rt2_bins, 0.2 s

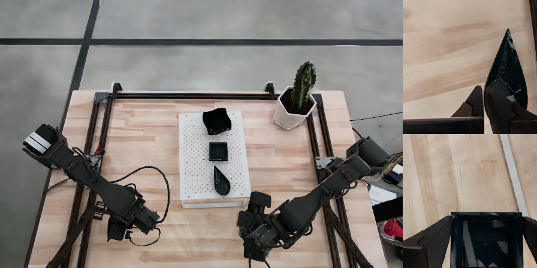R -191 -110 137, 10 41 -91, 98 -18 3, 60. L -182 290 86, -19 29 -94, 18 95 26, 1. Camera -305 24 1040, 43 0 -90, 1 -100 0

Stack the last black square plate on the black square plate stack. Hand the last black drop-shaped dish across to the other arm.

0 133 131 136 128 128 128 96 130 123 131 123 125 142 255
